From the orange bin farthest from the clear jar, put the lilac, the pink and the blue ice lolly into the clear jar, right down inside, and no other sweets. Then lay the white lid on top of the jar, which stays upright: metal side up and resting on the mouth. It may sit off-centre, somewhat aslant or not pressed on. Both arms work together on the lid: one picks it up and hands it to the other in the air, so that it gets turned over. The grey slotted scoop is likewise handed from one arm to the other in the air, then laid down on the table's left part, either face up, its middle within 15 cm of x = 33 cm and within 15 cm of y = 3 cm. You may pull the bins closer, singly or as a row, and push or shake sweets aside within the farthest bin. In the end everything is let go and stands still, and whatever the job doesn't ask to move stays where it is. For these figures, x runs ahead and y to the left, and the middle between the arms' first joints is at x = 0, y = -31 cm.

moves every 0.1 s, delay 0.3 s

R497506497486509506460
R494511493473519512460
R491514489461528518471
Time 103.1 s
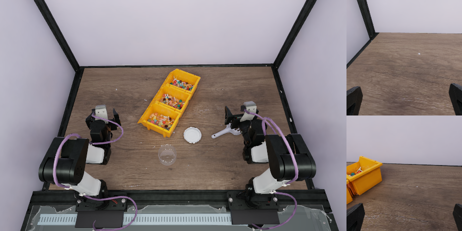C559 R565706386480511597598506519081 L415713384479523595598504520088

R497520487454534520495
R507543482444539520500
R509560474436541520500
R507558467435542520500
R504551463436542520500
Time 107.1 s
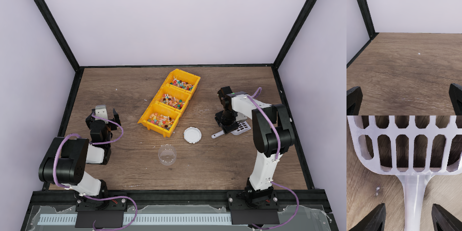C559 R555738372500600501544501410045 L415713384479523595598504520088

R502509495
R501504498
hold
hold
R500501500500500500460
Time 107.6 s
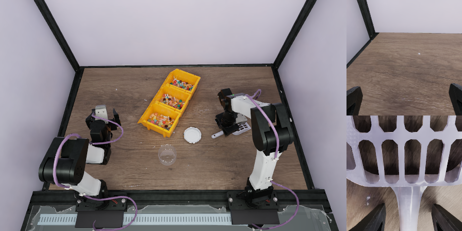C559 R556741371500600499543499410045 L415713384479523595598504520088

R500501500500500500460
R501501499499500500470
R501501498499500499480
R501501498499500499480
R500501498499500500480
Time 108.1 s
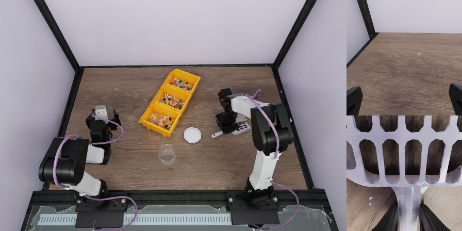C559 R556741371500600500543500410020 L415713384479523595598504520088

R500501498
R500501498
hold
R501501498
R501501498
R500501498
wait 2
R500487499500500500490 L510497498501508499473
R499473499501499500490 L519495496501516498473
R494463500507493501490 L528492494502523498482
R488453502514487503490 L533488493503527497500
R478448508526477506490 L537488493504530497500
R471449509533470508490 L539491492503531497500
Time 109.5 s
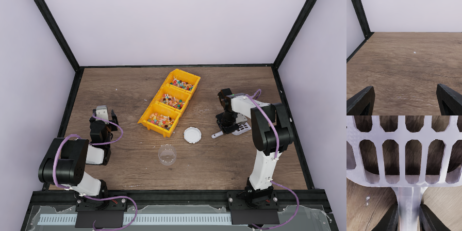C559 R556739370501600498544498410020 L419713383491523597600502509062

R465455510538464509490 L540492491502532498500
R461457516542461510490 L541489490503532498500
R458456521545459511490 L541487489504533498500
R455452525547458512490 L541487489504533497500
R453448526548457513490 L540487489504533497500
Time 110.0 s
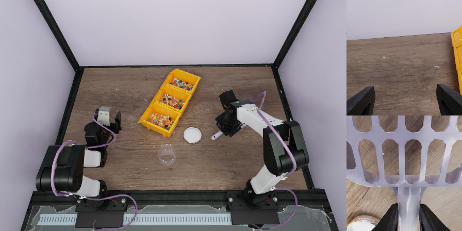C559 R551729365491597522565522428020 L429710382520520596598498480062

R452445526549457513490 L540485490505533497500
R451442523551456513490 L540484491505533497500
R449439521552456513490 L539484491506533497500
R449435519553455514490 L538482490506532497500
R450431518554455514490 L537482489507532497500
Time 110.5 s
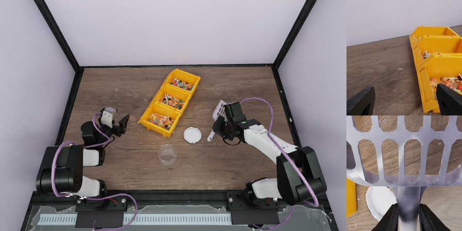C559 R539722367461578549583553481020 L443708378555516582583493445062

R451428515555455515490 L536482488507532497500
R452429512556455515490 L537483488507532497500
R453432507555455514490 L536484487507533497500
R454432502556455514490 L538484485507533497500
R456429499557455515490 L538484483506533497500
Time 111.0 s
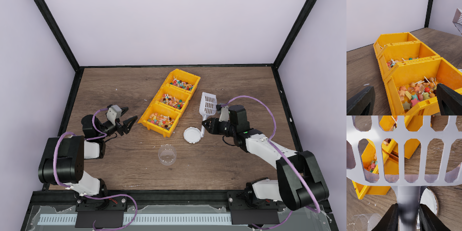C559 R525712370428547550568560542020 L454704376579510560561492421062

R458426497558455516490 L537485482505533497500
R459424498558457516490 L536486483504533496500
R461426494557459516490 L534487483503532496500
R461436490550465513490 L534490484502529497500
R461446487542471511490 L535489484502526497500
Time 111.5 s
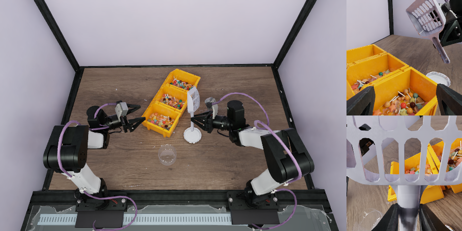C559 R512702372405517525530540587020 L467699374596504529529496405062

R459457485532479508490 L537490487502519498500
R460466487525486506490 L538494491500513499500
R472472491519492505490 L539496494499507500500
R483475495516495505490 L540497499499503500500
R493476500514498505490 L538500503
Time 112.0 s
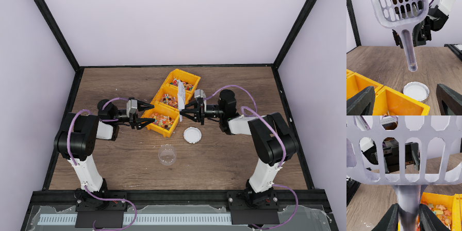C559 R498693370400505501502515599020 L481697369600500503503499400062

R495476501514499505490 L537502506
R496475502513499504490 L532504508498498501500
R496475501513499504490 L528505509497497501500
R496477501512499504490 L518505508497497501500
R497482498509499503490 L511504507498497501500
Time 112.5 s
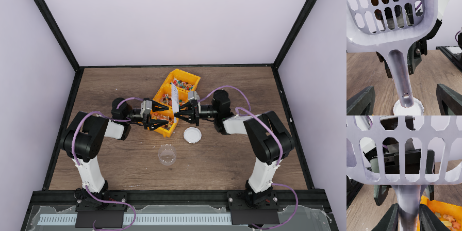C559 R496692369400504499500512599020 L493695367600500499499500400062

R498487497506499502490 L505503506
R499491497503499501490 L504503505
R500493498 L504502504
R500496499 L504502503
L504502502
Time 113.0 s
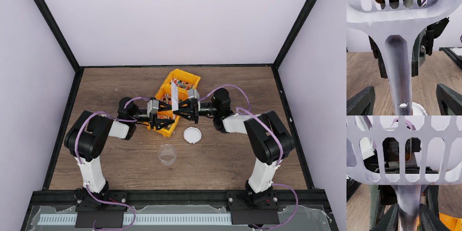C559 R495688370400501499499503600020 L497696369600500502502499400062

L503502501
R500502500
R500502500
R500502500
R500502500
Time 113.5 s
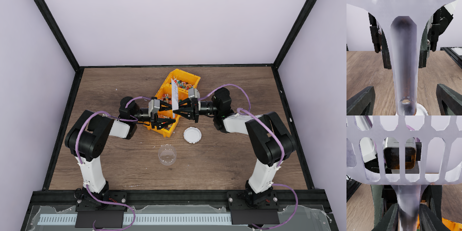C559 R495686370400500499499501600020 L498697369600501502502498400062

R500502500
R500502500
R500502500
hold
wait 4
L499499500500501500460
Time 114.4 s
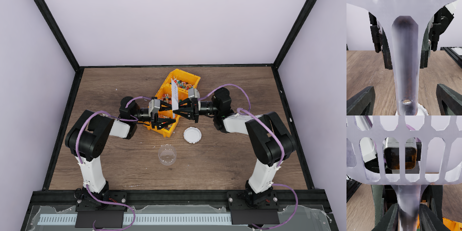C559 R495686370400501499499502600020 L498697370600501502502498400062

L499499500500500500460
L499499500500500500460
L499500500500500500478
L499500500500500500481
L499500500500500500482
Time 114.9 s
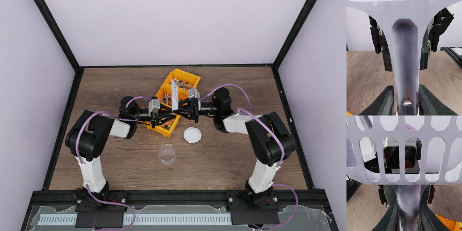C559 R495686370400501499499502600020 L498697369600501502502498400020

L499500500500500500482
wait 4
R500501499500500500521
R500501499500500500521
R500501499500500500520
hold
hold
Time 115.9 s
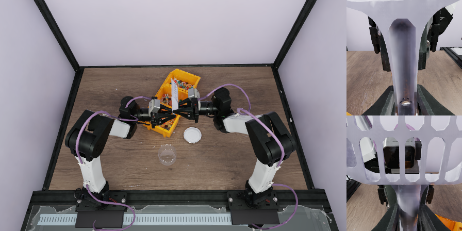C559 R495686370400501499499502600039 L498697369600501502502498400020

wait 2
R518501500 L499500500
R536501501 L498500500
R546503507497507498500 L489501500499499500490
R548501515495513497500 L480501498
R533505523489523493500 L461505496494494506490
R522514532482532490500 L447507492490490510490
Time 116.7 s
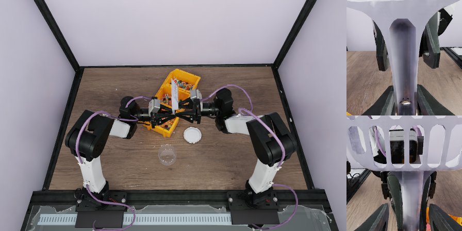C559 R504688371400502503503504600039 L497697370600501502502498400019

R514525543475541487500 L438510486482483518490
R513533551471548485500 L436517482475478525490
R513537555468552484500 L435535477465473531490
R516535558468554483500 L429552474455467536490
R520529561470556483500 L419558471450462540490
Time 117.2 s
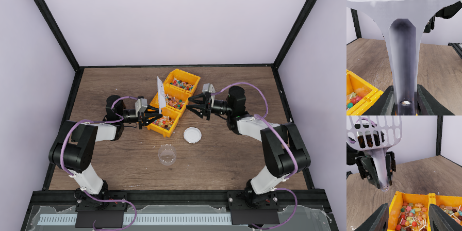C559 R510690381408516537539520590039 L479694369597514520521491403019

R524527560471557482500 L412554468448459543490
R527534558470558482500 L408549464448458545490
R530543554467559481500 L408549460448459545490
R533546549467559481500 L412548457448460543490
R535544544467559481500 L418546457451462539490
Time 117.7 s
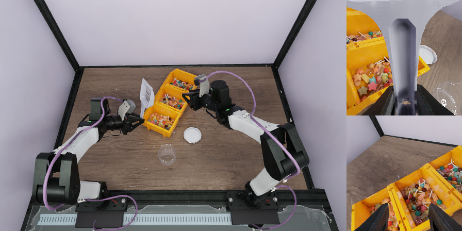C559 R509694399441543568580531551039 L457706367574555539561470427019

R537541539468558480500 L422541460454463536490
R538541534468558479500 L424537464458463535490
R537535514475543482500 L437536470466469530490
R536531493481529485500 L449536475474475525490
R535525476485517487500 L467537482483483516490
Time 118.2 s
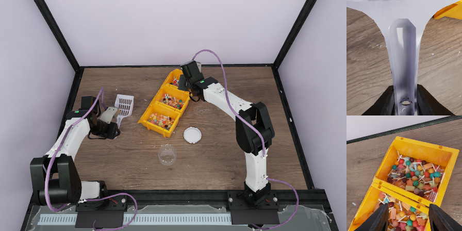C559 R511704424498574567595522479039 L426722355519597515597484481019

R525510482492510491500 L479538487490489510490
R516503493497507494500 L488535491495493506490
R511500498499505495500 L493531495498495503490
R508499500500504496500 L495519499500496502490
R505501502500502497500 L496511500501497501490
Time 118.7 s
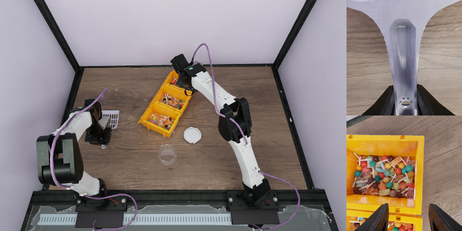C559 R517711420515583554592509461039 L417734350501600498600499498019

R503507501 L497506499500497501490
R501509500 L497504496499497501490
R500506500 L498504494498497501490
L498504493497497501490
R499498501 L498504494497498501490
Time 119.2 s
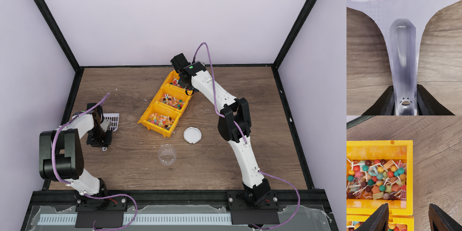C559 R520710420520582553590505458039 L416738351500600501600500498019

L498503495
R499498501 L499502496
L500501497
hold
hold
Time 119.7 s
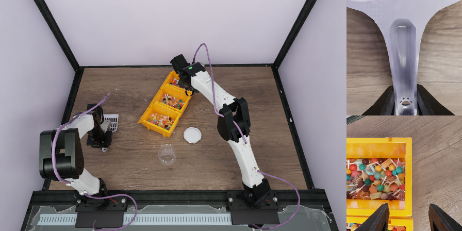C559 R520711420520583553590505458039 L415739350499600499600501501019

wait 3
R504511510 L501499499500500499527
R508524519501501501500 L501500499500500499527
R510534525 L500500500500500500525
R513545526
R512547523 L500493500
R508540521 L500488500
